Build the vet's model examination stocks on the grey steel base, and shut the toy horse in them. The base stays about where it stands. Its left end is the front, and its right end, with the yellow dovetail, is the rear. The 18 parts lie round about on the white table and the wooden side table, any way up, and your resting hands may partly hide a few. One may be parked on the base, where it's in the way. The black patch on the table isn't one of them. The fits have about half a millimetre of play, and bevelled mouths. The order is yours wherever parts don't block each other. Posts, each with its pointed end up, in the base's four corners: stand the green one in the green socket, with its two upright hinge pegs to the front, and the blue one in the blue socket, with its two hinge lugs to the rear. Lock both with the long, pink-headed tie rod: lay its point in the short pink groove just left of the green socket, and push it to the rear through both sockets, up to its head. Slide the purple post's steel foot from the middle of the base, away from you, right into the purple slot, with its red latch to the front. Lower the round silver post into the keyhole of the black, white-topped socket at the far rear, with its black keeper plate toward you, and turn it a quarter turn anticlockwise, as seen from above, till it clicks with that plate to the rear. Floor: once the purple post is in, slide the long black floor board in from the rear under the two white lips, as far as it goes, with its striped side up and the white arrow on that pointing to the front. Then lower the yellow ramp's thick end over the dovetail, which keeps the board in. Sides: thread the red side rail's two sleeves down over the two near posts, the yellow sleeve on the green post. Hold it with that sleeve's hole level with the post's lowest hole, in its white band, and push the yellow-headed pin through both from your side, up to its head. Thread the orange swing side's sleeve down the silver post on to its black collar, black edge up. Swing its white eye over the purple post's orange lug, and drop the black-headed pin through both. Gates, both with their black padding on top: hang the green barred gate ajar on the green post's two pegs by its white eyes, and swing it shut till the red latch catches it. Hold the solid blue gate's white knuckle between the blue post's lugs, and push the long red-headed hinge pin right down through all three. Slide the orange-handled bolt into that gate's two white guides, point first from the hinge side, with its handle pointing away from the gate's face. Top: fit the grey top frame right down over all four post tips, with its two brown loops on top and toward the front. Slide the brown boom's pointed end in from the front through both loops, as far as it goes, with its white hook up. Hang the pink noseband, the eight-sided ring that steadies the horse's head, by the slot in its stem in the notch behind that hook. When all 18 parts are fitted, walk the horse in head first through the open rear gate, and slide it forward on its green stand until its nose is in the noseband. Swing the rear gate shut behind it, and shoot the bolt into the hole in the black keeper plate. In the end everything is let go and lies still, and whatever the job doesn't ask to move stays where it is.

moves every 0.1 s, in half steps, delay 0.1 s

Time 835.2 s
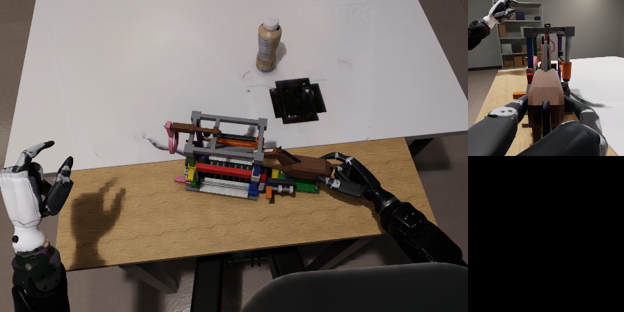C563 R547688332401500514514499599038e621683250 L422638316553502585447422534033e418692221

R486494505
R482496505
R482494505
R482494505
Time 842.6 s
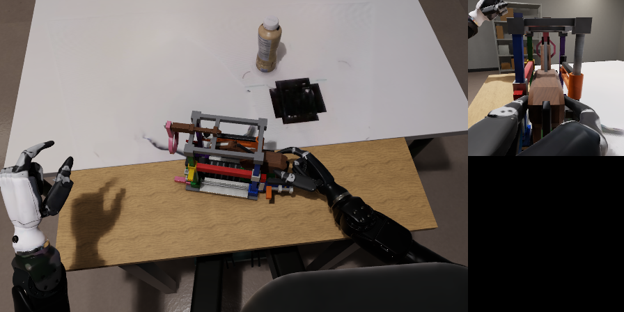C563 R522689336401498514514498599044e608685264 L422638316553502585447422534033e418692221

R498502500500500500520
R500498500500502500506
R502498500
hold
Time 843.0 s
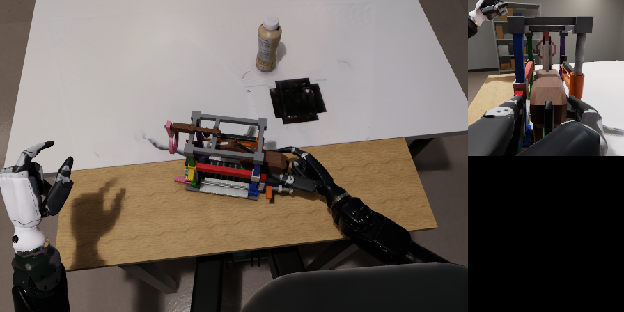C563 R522689336401498515515498599054e608685264 L422638316553502585447422534033e418692221

hold
R512490501
R520478498
R526470498
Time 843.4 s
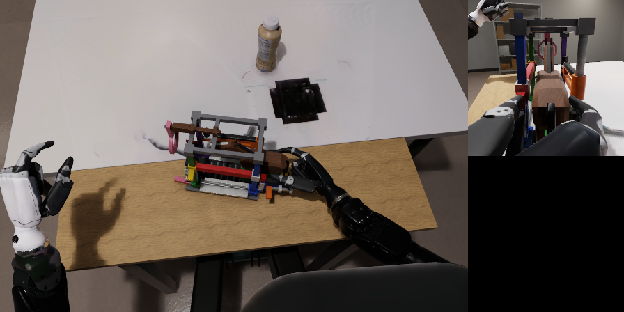C563 R522688335401498514514498599054e609684264 L422638316553502585447422534033e418692221

R532470499
R522482500
R512492503
R504500502
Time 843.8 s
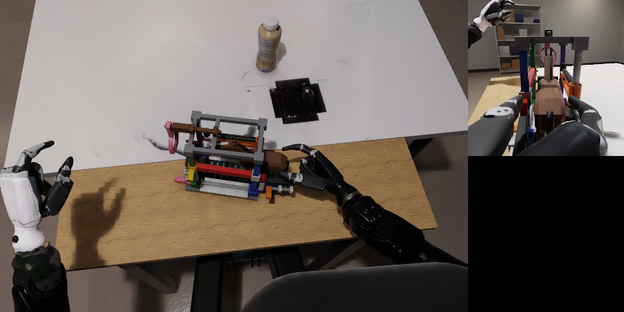C563 R526684335401498514514498599054e613682263 L422638316553502585447422534033e418692221

hold
hold
hold
hold
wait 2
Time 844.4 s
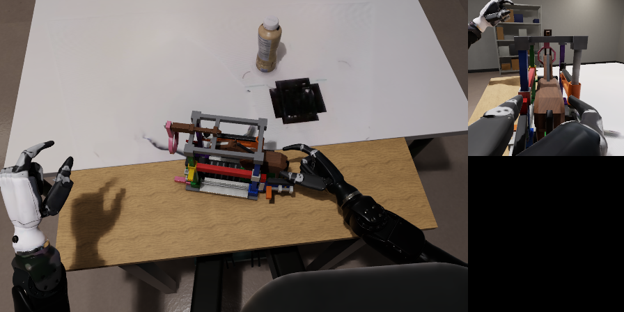C563 R526684335401498515515498599054e613682263 L422638316553502585447422534033e418692221

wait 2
R526486506510500499539
R553472512520502498539
R561472515520504496518
R561478515523506494500
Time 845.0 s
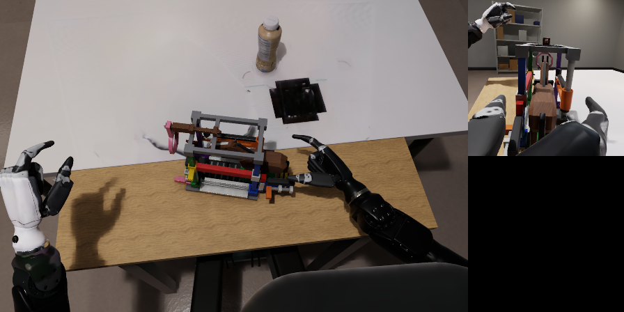C563 R534678337401497516517486598090e617679262 L422638316553502585447422534033e418692221

R561474515529504490500
R541486511519504493500
R521496516519506493500
R508498521527508492500
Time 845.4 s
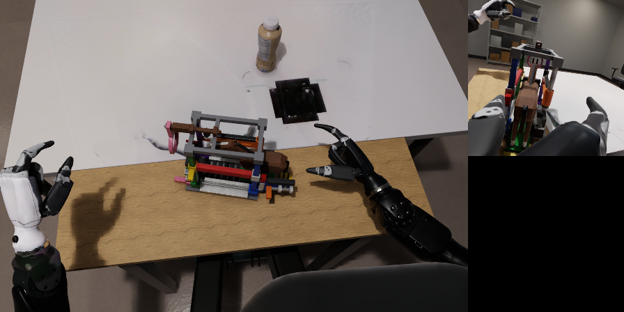C563 R542675340402499520519469593091e619678261 L422638316553502585447422534033e418692221

R498506522527512490500
R492516521525514486500e464532499
R489518509521512482500e470530494
R494522502518512481500
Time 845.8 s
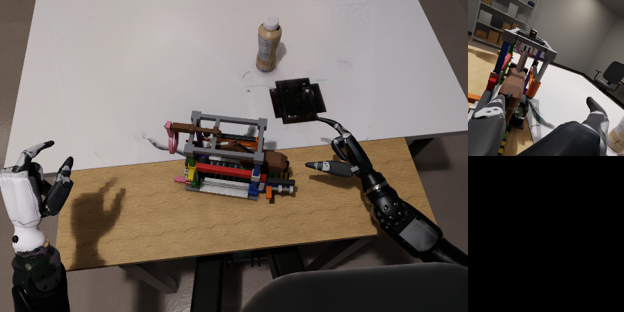C563 R542677344404505528522451585091e616681261 L422638316553502585447422534033e418692221

R490528499514512477500
R486524499510510479500
R484518497507506485500
R484510499505504488500
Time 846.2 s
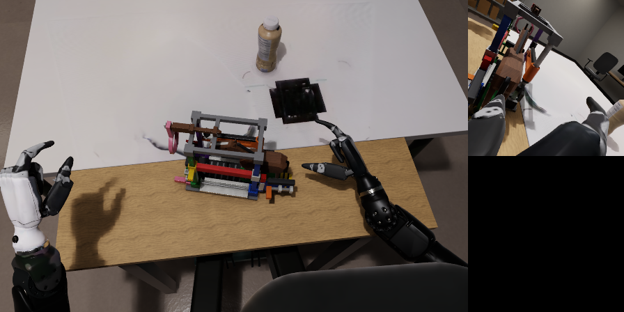C563 R541682345409517537521441578091e614683261 L422638316553502585447422534033e418692221

R482510503503504488500
R482508503505504486500
R480506502505504488500
R482504503503504490500
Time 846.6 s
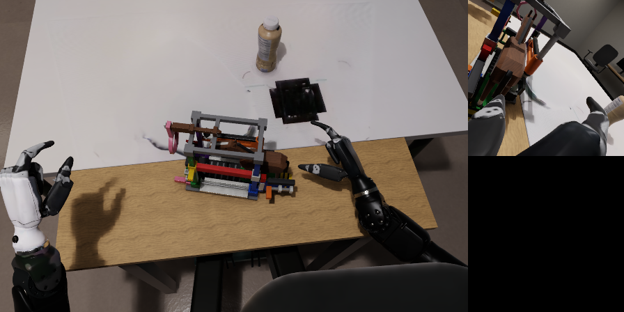C563 R539684346413525542519438576091e613683262 L422638316553502585447422534033e418692221

R486502499
R490498497
R494500498
R494500498
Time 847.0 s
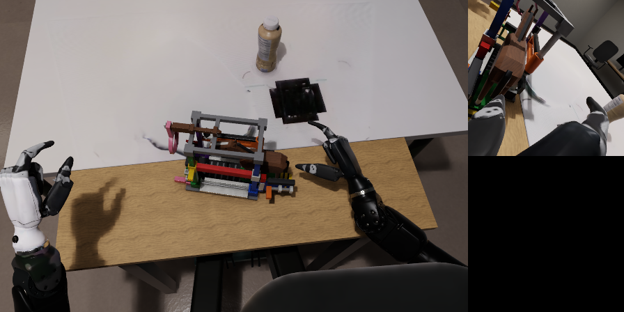C563 R538684346413526542519438576091e612683262 L422638316553502585447422534033e418692221

R494500498
R496500500
R498500500
hold
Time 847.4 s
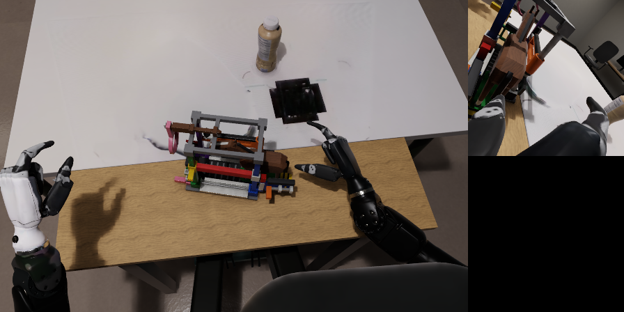C563 R538684346413526542518437576091e612683262 L422638316553502585447422534033e418692221

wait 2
R494500502
R488500503
R484500503
R488500503
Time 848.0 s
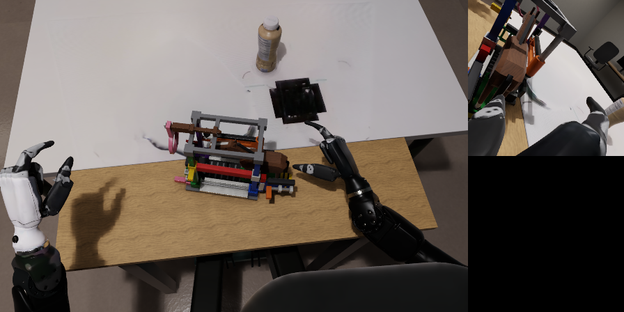C563 R536684346413525542518437576091e611684263 L422638316553502585447422534033e418692221

R490502503
R492502503
R488502503
R486500505
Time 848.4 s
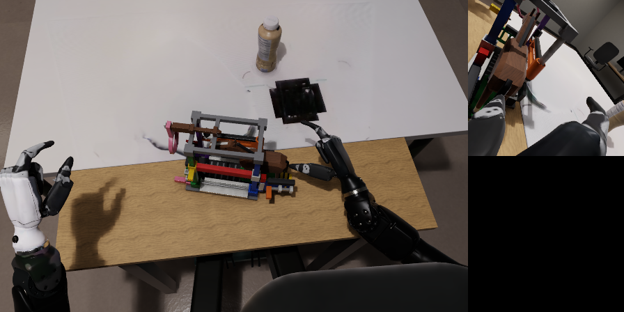C563 R534684346413525542518437576091e609684264 L422638316553502585447422534033e418692221

R486500503
R484502503
R484502503
R482502503
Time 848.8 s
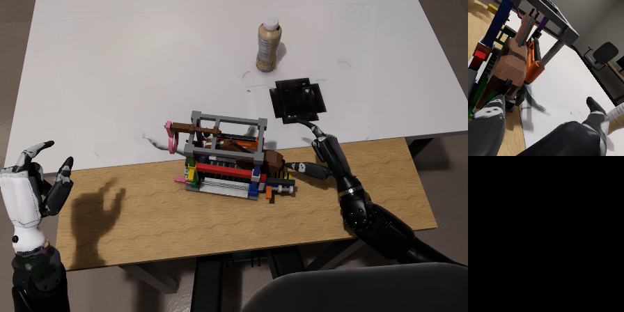C563 R531684347413525542518437576091e607685265 L422638316553502585447422534033e418692221

R484502503
R488500503
R488502503
R484502503
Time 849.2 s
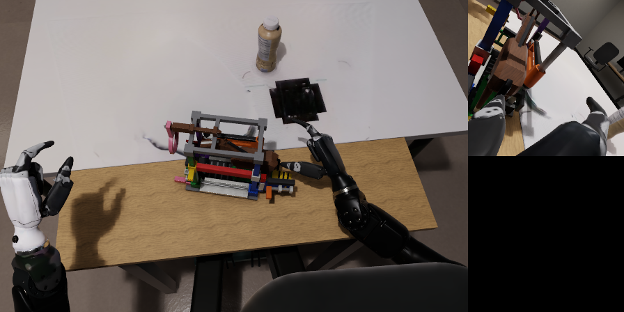C563 R529684347413525542518437576091e605686266 L422638316553502585447422534033e418692221

R482502503
R482500503
R486500503
R486500503
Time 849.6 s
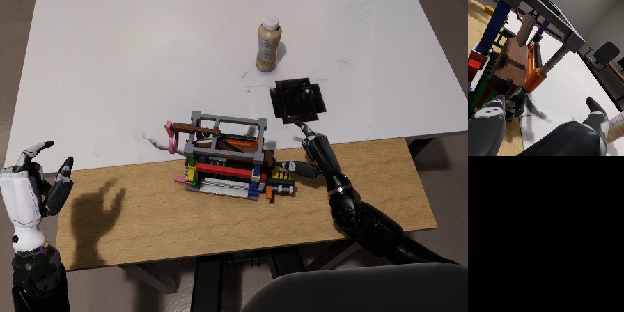C563 R526684348413525542518437576091e603686267 L422638316553502585447422534033e418692221

R486502503
R484502503
R484502503
R484502503
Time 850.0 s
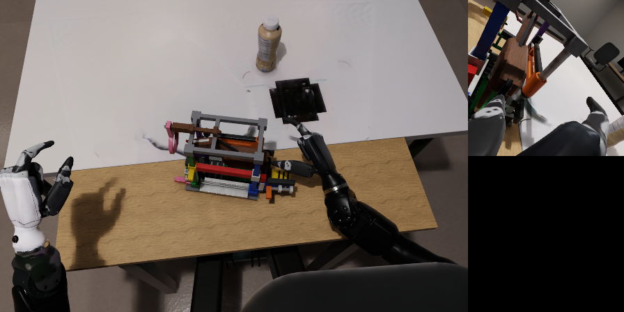C563 R523684348413525542518437576091e601687268 L422638316553502585447422534033e418692221

R484500503
R484500503
R484500503
R484502503
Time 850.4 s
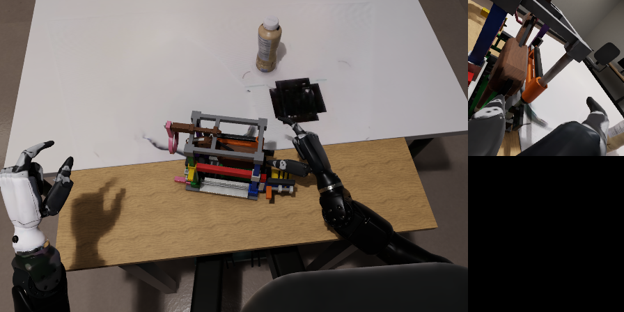C563 R520684349413525542518437576091e599687269 L422638316553502585447422534034e418692221

R486502503
R484500503
R484500503
R484502503
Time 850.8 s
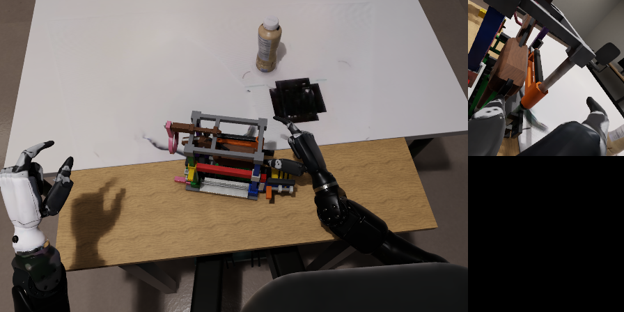C563 R517684349413525542518437576091e596687270 L422638316553502585447422534034e418692221

R484502503
R484502501
R484500501
R484500503
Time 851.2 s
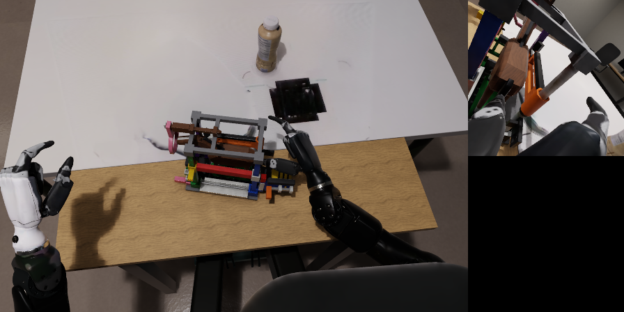C563 R515684349413525542518437576091e594688271 L422638316553502585447422534034e418692221

R484500503
R484502503
R486502503
R484502503
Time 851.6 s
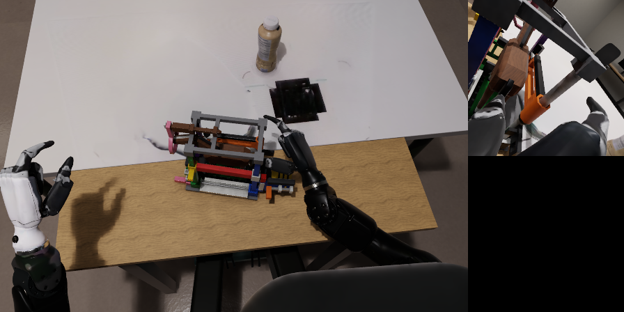C563 R512684350413525542518437576091e592688272 L422638316553502585447422534034e418692221

R484500503
R482500503
R486500503
R488500501
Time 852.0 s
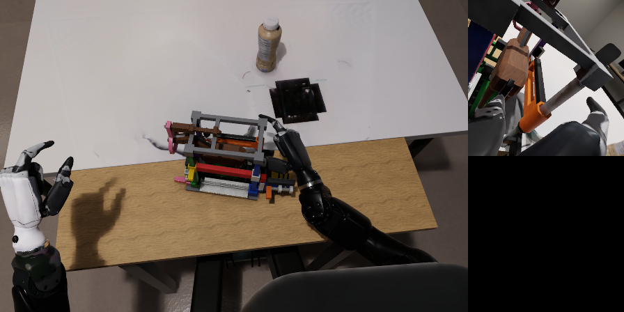C563 R509684350413525542518437576091e590688273 L422638316553502585447422534034e418692221

R494500502
hold
hold
hold
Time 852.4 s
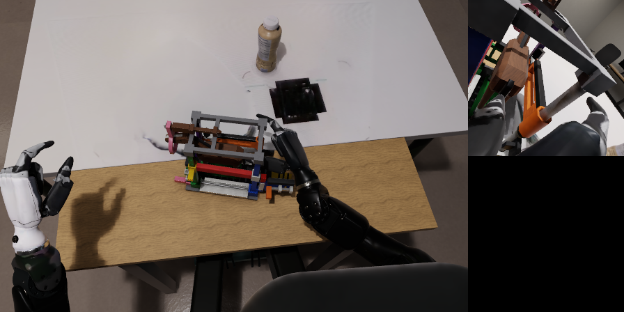C563 R509684350413525542518437576091e591688272 L422638316553502585447422534034e418692221

R530502496
R555502490
R553504494
R551508494
R547504492
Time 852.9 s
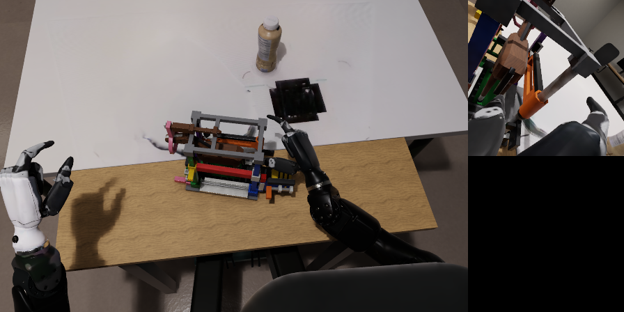C563 R516684349413525542518436575091e596687271 L422638316553502585447422534034e418692221

R545504491
R541506495
R533504495
R526504496
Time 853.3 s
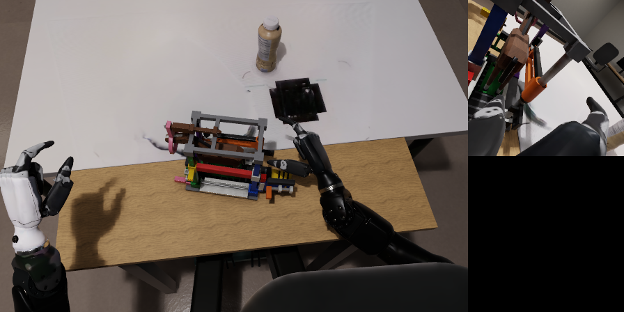C563 R523684348413525542518436575091e601687268 L422638316553502585447422534034e418692221

R522504496
R520502496
R520502496
R520502498
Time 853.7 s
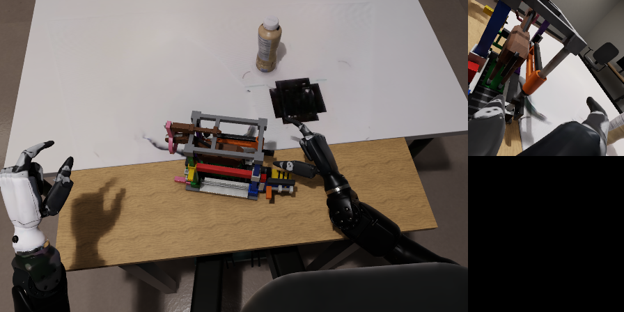C563 R526684348413525542518436575091e603686267 L422638316553502585447422534034e418692221

R516502497
R510502497
R506500496
R504500498
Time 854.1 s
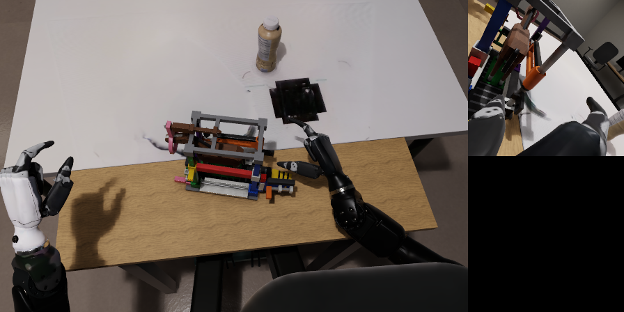C563 R528684347413525542518436575091e605686266 L422638316553502585447422534034e418692221

R504500498
R504502498
R504502500
hold
hold
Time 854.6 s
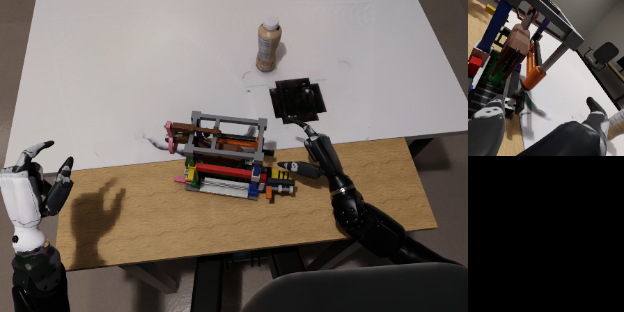C563 R528684347413525542518437576091e607685265 L422638316553502585447422534034e418692221

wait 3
R516480475502496496500
R530460450505492492500
R508470446505494486500
R476490454505498482500
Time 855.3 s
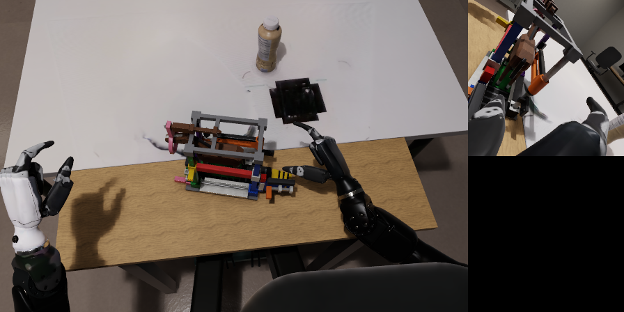C563 R531679341413529540513435575091e610684264 L422638316553502585447422534034e418692221

R464510453503504484460
R470520453501510488460
R493530457499514492481
R507536460494514494500
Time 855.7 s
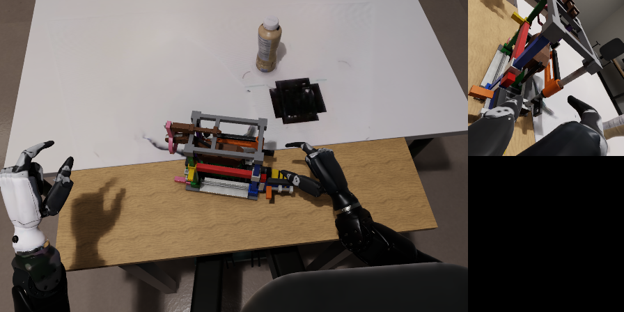C563 R527681332420539546506429571053e605691255 L422638316553502585447422534034e418692221

R517544465486518503500e417584385
R510540469488514501500e442548419
R509524483494512502500
R509520491496510500500
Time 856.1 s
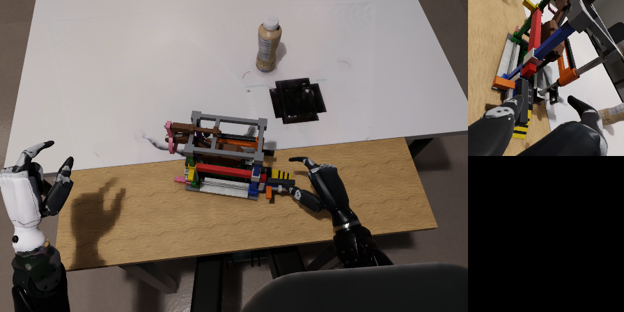C563 R529687328424542550512433574052e595701241 L422638316553502585447422534034e418692221

R508518495496510498500e459520465
R506514494496510498500e456520467
R502512494496508500500
R502512494496508500500
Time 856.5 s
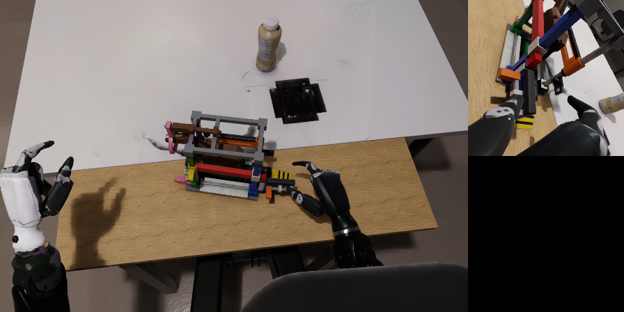C563 R531691327429545554514435574052e589705235 L422638316553502585447422534034e418692221

R506510496496508498500e462512475
R502506498e468510479
hold
hold
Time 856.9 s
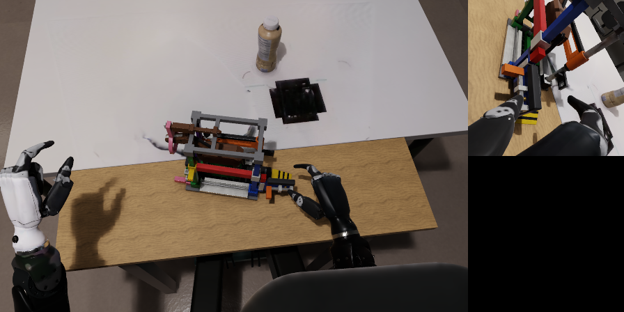C563 R532692327430547555516436575052e585706232 L422638316553502585447422534034e418692221

hold
hold
hold
hold
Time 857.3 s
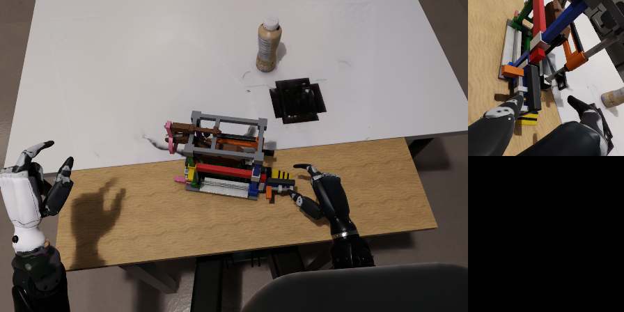C563 R532692327431547555516436575052e584706232 L422638316553502585447422534034e418692221

hold
R500500504
R501502510
R501502514
R501500516e464506497
R501496514502498500500e454508496
R497498514500496504500
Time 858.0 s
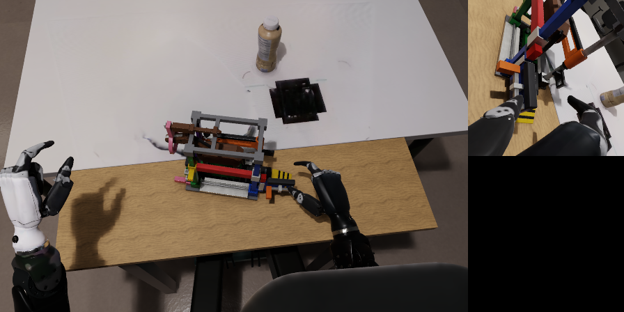C563 R532692330431547555514435574052e582706233 L422638316553502585447422534034e418692221

R499502516500494504500
R499500516500492502500
R501496516500492500500e481500515
R501496518500492498500e477500514
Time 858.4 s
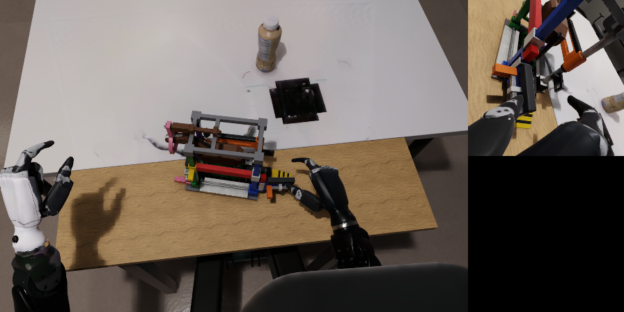C563 R532693332427547550511435576052e579706235 L422638316553502585447422534034e418692221

R500496520500494502500
R496496520502492502500
R499496516502492500500
R499496516500492498500
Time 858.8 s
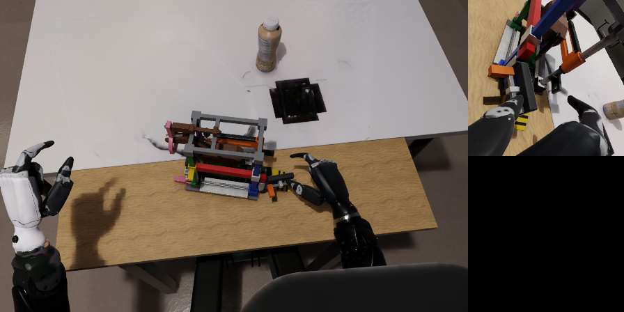C563 R531693335424546546507436576052e578706238 L422638316553502585447422534034e418692221

R499494518500492500500e500496524
R496494520502492500500e500494524
R495494518502492502500
R495496518500490500500
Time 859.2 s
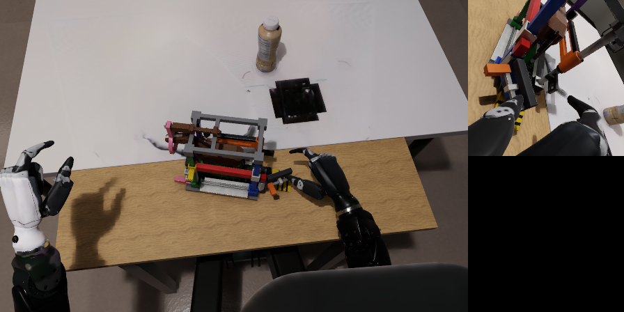C563 R530693337422546542503435576052e579705242 L422638316553502585447422534034e418692221

R497496518500492500500
R499496514
R495494512502494500500
R493496513500492500500
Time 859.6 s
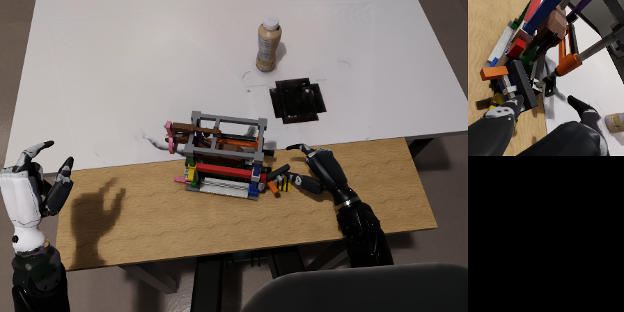C563 R529693340420546538499436576052e580704246 L422638316553502585447422534034e418692221

R493496515500490500500
R493494515502490500500
R493496517502490498500
R493496515500492500500
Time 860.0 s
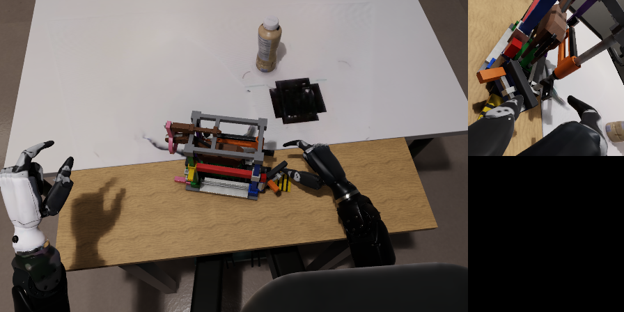C563 R528693342418546533495435576052e581702250 L422638316553502585447422534034e418692221

R491496513500492500500
R489496513500492500500
R489496513500490500500
R489494513502490500500
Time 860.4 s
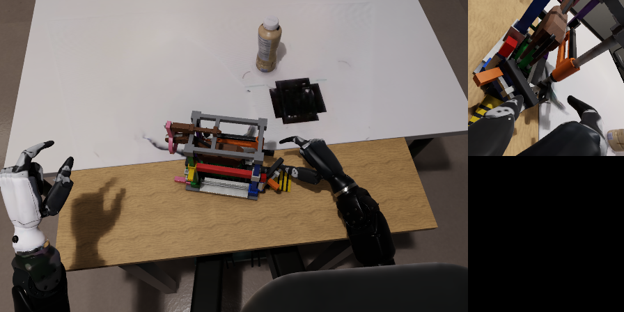C563 R526693344416546528490436576052e582701254 L422638316553502585447422534034e418692221

R489494515502492498500
R489494515500492500500
R487494511500490500500e520482530
R487496511500490500500e524480528
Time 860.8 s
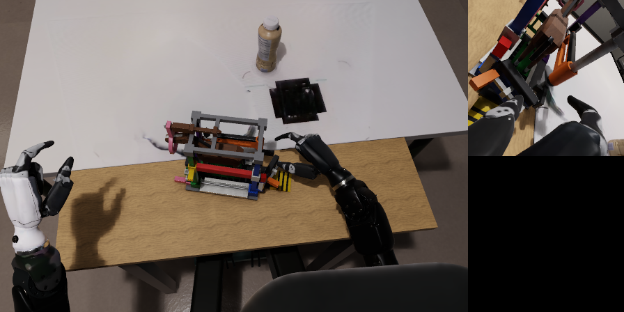C563 R523693345414546523486436576052e583699258 L422638316553502585447422534034e418692221

R491496511502492498500
R491494511502492498500
R489492511502492500500
R487494511502492500500
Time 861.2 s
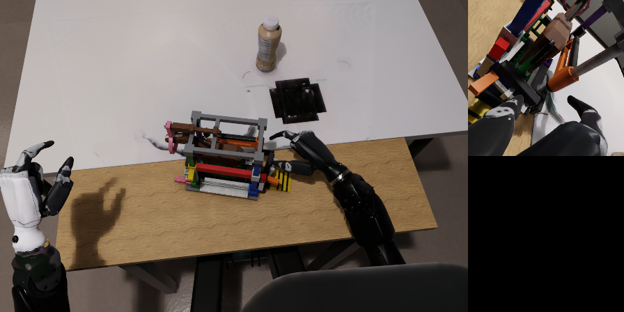C563 R521693347413546518481436574052e585696262 L422638316553502585447422534034e418692221

R491494509e516484521
R493494508500496500500e521482520
R497496510500496498500
R497496510
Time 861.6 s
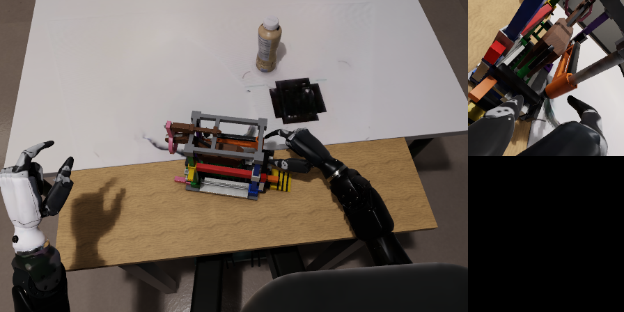C563 R519693347413547514478436574052e587694266 L422638316553502585447422534034e418692221

R495494508502496502500
R494494506e513484517
R493496508500496500500e515484519
R500500500500500500500
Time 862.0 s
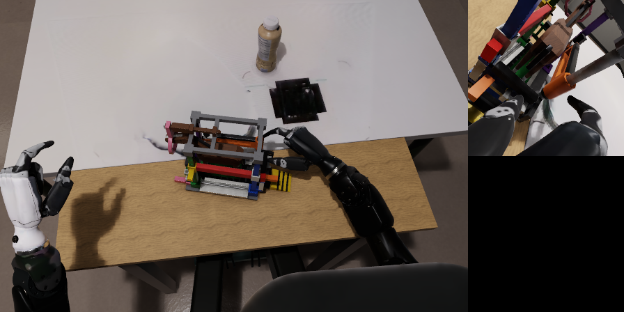C563 R518693348412547512476436573052e588692268 L422638316553502585447422534034e418692221

R500500500500500500500
hold
hold
R506500500
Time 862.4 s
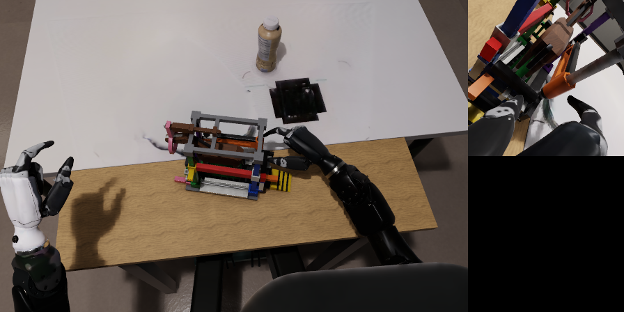C563 R518693348412546512476436573052e589692268 L422638316553502585447422534034e418692221

R512500499
R514500497
R518500497
R518500497e528490500
R514498499e526488504
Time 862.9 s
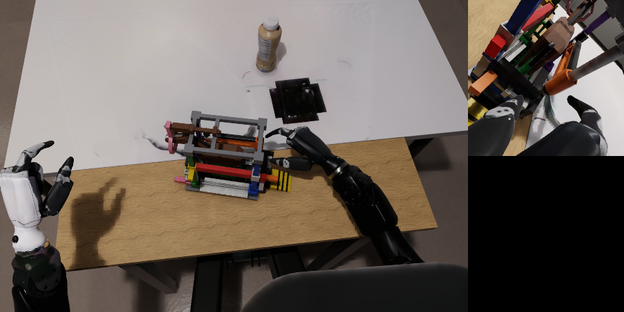C563 R520693347412546511476436573052e591691268 L422638316553502585447422534034e418692221

R510500503
R506496504
R502494504
R504494504
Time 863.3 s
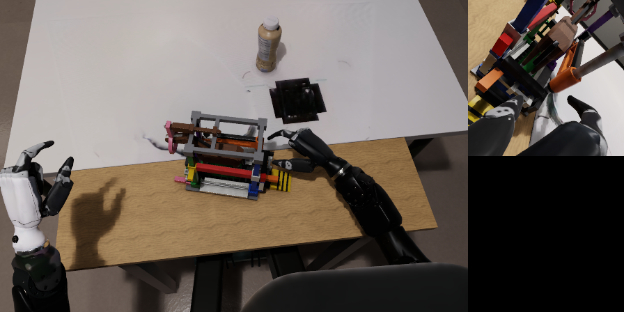C563 R521694347412547511476436573052e593690268 L422638316553502585447422534034e418692221

R502494504
R502496502
hold
hold
hold
